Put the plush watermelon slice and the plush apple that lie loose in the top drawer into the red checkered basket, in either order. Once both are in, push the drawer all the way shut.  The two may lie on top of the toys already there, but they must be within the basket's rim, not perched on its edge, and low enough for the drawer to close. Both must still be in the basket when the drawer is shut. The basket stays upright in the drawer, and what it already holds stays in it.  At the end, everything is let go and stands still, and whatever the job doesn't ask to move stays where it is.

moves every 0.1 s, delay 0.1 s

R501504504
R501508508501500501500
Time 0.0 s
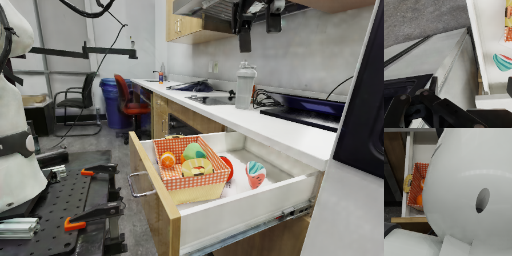C517 R529491337513597478483524596088e403405337

R503519520502500503500
R504530531503500505500
R507544547504500507500
R511554558504500509500
R514562565505500510500
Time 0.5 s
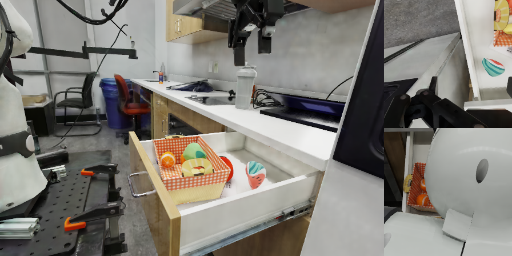C517 R529500346508598481479520596088e409405339

R517566569505501510500
R518567569506501511500
R518567568506501512500
R518568567506501513500
R518568566507501514500
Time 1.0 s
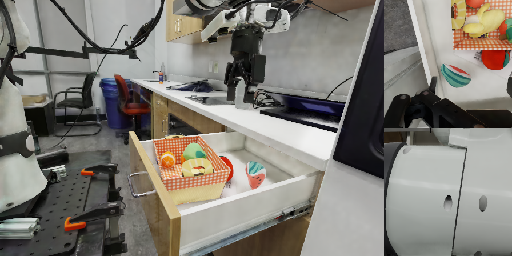C517 R531524371494599488475511596088e430410346

R516566559505501511500
R514564553504501508500
R509556536503502506500
R505548524502502504500
R503535512502502503500
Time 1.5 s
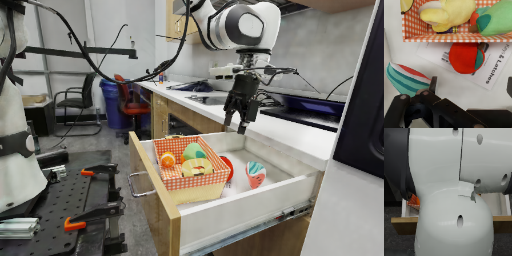C517 R534548389482598493473502596088e450421354

R502526506502503502500
R502513504502503500500
R502505503
R502500502
R502498502
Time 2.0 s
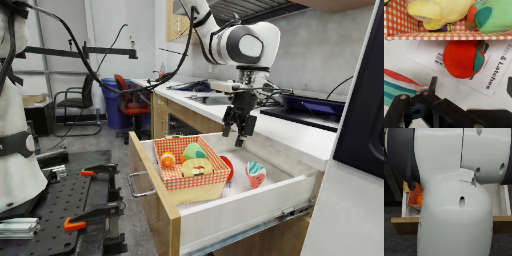C517 R534557391479598494473501596088e456426356

R501498501
R501499501
hold
hold
hold
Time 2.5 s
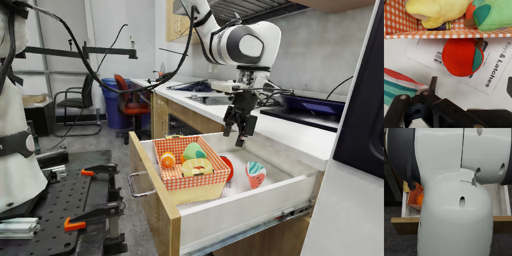C517 R535557391480598495475500597088e456426356

hold
R498499501
R498499501
hold
hold
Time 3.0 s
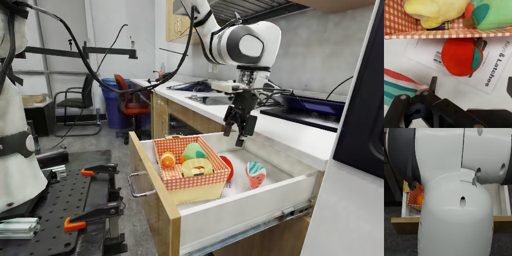C517 R535557392480598495475500597088e456426356

hold
R499499498
hold
hold
hold
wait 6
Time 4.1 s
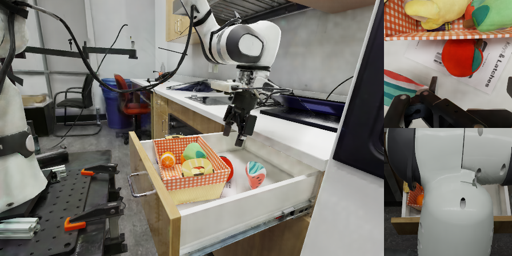C517 R534556391480598495476500597088e455426356

hold
R499505500498499500500
R498510500497500500500
R495524500494500499500
R493536499491501498500
R492550498492500498500
R492560496494500498500
R496559492496500498500
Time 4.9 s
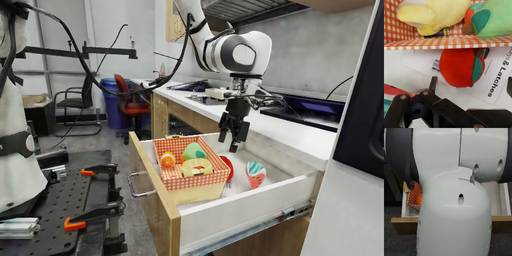C517 R530564392480598491476504597088e457427358

R499553489496500499500
R502544489496500499500
R503537491496500499500
R504529494497499499500
R504524495497499499500
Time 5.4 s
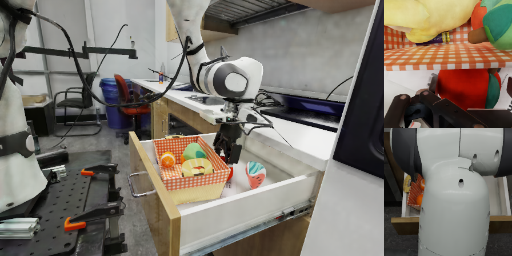C517 R527580390480598491477505597088e462434360

R505517496497499499460
R506512496497499499460
R507508496497499498460
R507507495496499499460
R506507495496499499460
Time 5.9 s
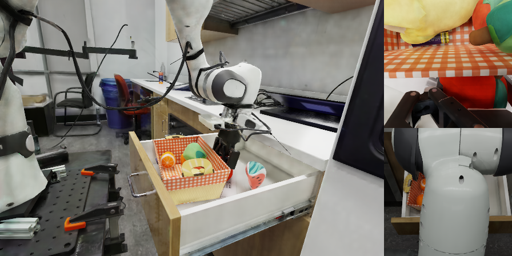C517 R527583390480598491477504597074e463435360

R506507495496499499460
R506507496497499499460
R505507498
R504506499
R504505499
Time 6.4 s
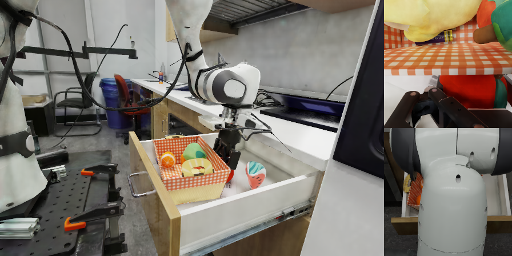C517 R527584389482598488476507597074e463436361

R503505499
R504501500
R505497500
R510484502
R514472504
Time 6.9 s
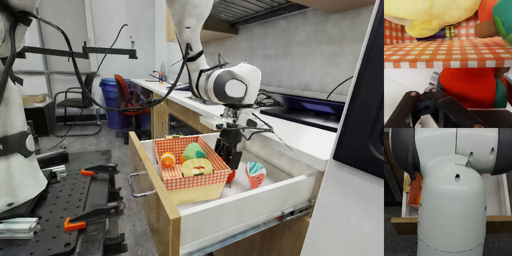C517 R529584389483598488476508597074e463436362

R517453505501500502490
R517437506
R511422505502499503490
R504413503504499504490
R488415501505498504490
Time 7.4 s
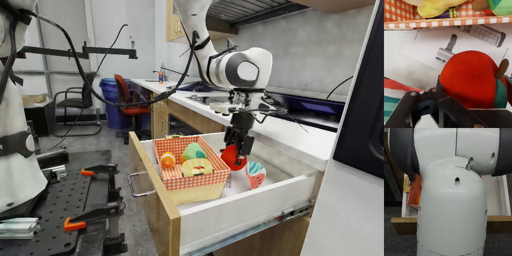C517 R538570391484598487477509597074e461433360

R475420500507497505490
R459436498508497505490
R447450496508497505490
R447465494507497505490
R451475494506497505490
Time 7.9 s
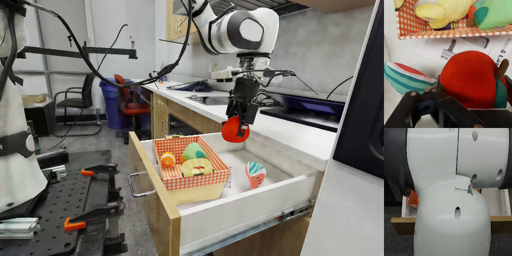C517 R535547390483598490477506597074e451422356

R463482497505497504490
R472486499505497503490
R479489501505497503490
R483490502505497503490
R485490502505498503490
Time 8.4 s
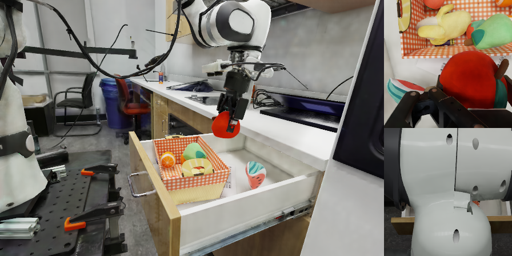C517 R527544389482598491476505597074e445418354

R486489503505498502490
R488490501504498502490
R491491500502498501490
R494494500
R496498500
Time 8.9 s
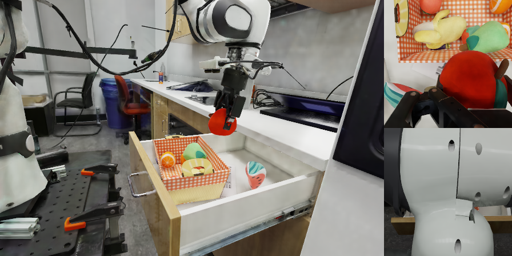C517 R524542389480598495474500597074e443416352

hold
R501502500
R502502500
R503502500
R503502501
R503502501
R503502501
R503502501
R503502501
R503502501
R503501501
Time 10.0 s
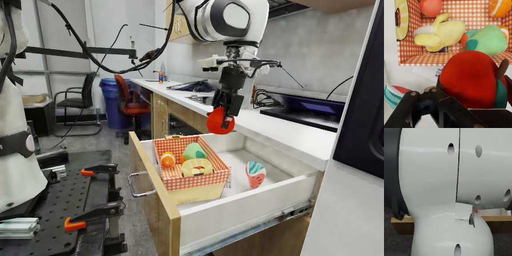C517 R523542389480598494474500597074e442415352

R503501501
hold
hold
hold
hold
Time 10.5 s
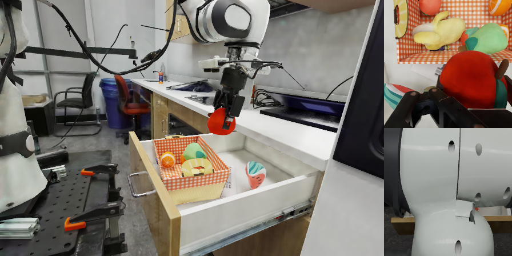C517 R524542390480598495474500597074e442416352

hold
R494501499
R490502498500502499490
R475507497500504498490
R461512496500506497490
R443517496500509494490
R430520496500510492490
R428527495500510492490
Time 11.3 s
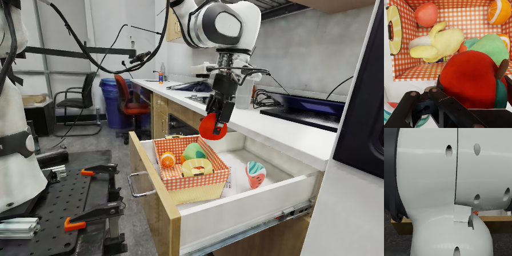C517 R515547389479598494478501598074e440415352

R430532494501510492490
R446541493501508493490
R460548492501505494490
R474548494501504495490
R484548497501503496490
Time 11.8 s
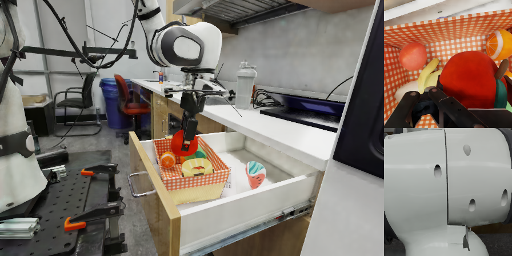C517 R495562388483598495486503599074e435412352

R491543499501502497490
R495537500501501497490
R497532501500501497490
R498529500500501497490
R499523500500501497490
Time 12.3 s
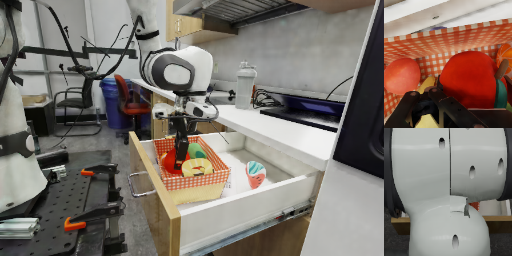C517 R491576387483599496487502599074e443417356

R500519500500500497490
R502512500500500496514
R504506500500500496510
R504503501500501496510
R503501501500501497500
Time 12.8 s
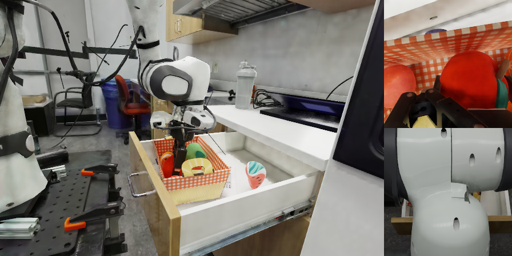C517 R490582387484599497487501599082e447420357

R503500501500501497500
R502501501500501497500
hold
hold
R498500499
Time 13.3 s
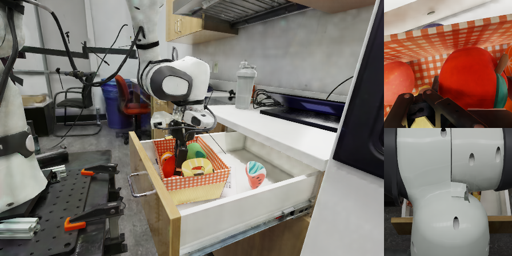C517 R491582387486599497488502599083e447420357

R498500498
R498499498
R498499498
R499499499
hold
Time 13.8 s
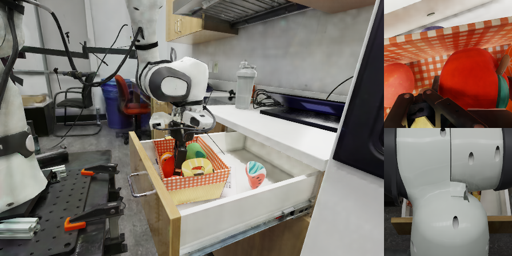C517 R491583387486599497488502599083e447420358

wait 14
R500495500
R500490500
R502476500
R503463500
R505446501
R506434502
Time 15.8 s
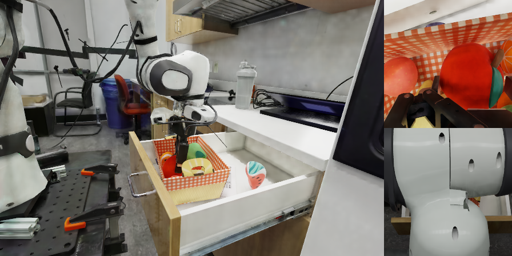C517 R493577387487599496488502599083e443417356

R511430500500495501500
R515432499501490501500
R528442496501484501500
R539453493501481501500
R555468489500476501500
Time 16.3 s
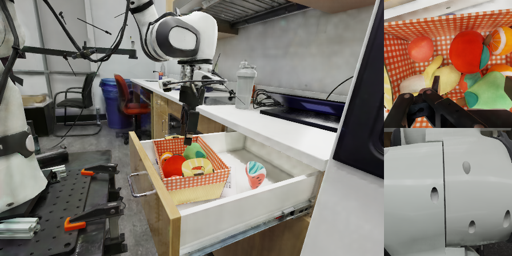C517 R499553386490599494479504598083e428409350

R567480487500472502500
R575490485499470502495
R580499486499469503495
R582506487499470503494
R583511488499471503500
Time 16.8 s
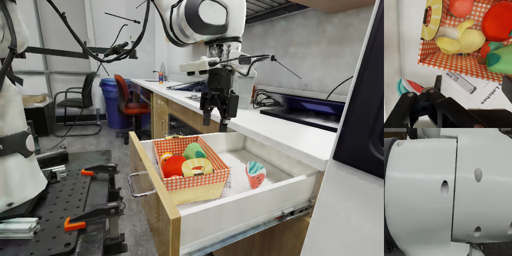C517 R521542379496599490449506586078e432411348

R577515490499474503500
R570518492500478504500
R554518496500483504500
R541517499500487504500
R526515502500491503500
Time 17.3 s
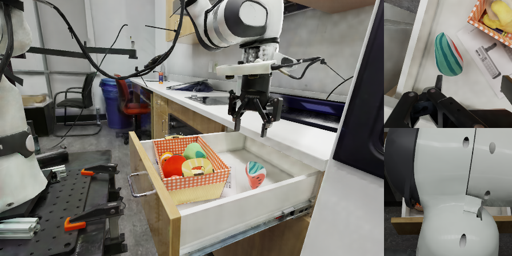C517 R544543373499599488429507570077e446417349

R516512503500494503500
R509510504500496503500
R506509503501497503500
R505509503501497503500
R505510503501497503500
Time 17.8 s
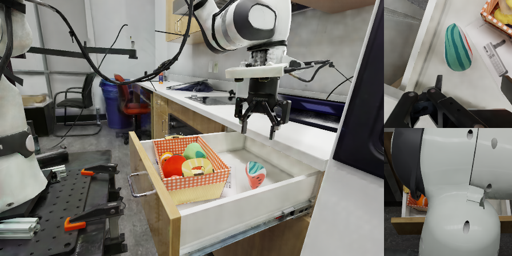C517 R548544373499599488426508567077e450420349

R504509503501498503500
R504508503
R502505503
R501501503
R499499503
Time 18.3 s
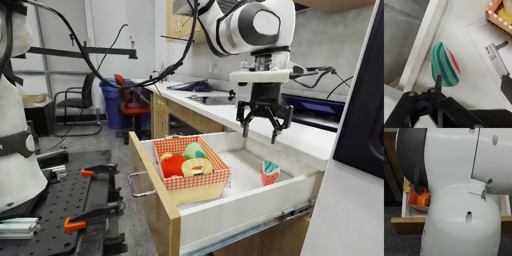C517 R550547373497599487424506565077e453422350

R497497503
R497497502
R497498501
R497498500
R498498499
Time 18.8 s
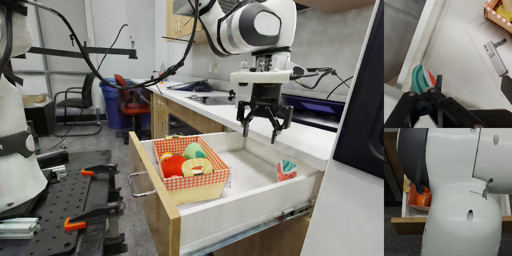C517 R550547374496599488424505565077e453423350

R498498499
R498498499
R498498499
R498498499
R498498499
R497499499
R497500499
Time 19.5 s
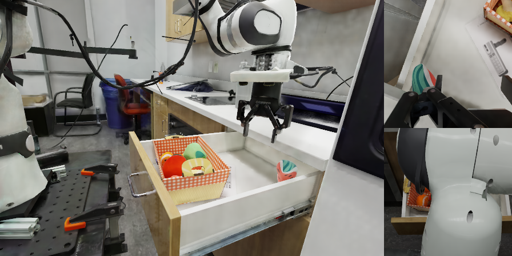C517 R550547374496599489424505565077e453422350

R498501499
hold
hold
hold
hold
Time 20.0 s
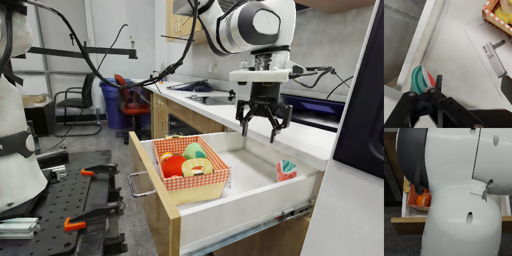C517 R549547374496599488424505565077e452422349

hold
R502501500501501498500
R503502500503502496500
R506504500507505491500
R508506499510508487500
R510508497514511481500
R511510496517514477500
R511511495519517474500
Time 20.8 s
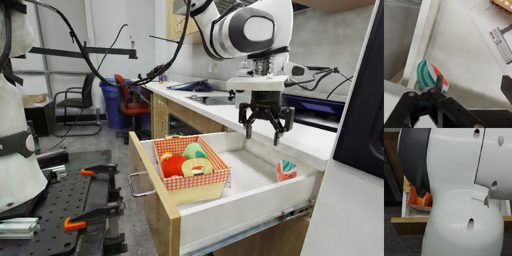C517 R553549374510599499430507571077e451420347

R509511495521518473500
R507509497519516476500
R507508497517514479500
R508507499512510484500
R509507501509507488500
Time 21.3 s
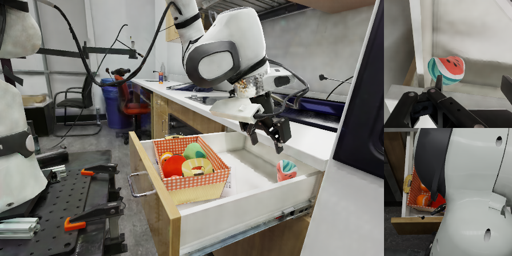C517 R557551371542589516449508586077e451420341

R509507503506503493500
R508506506504501497500
R507504506
R507503506
R507502507
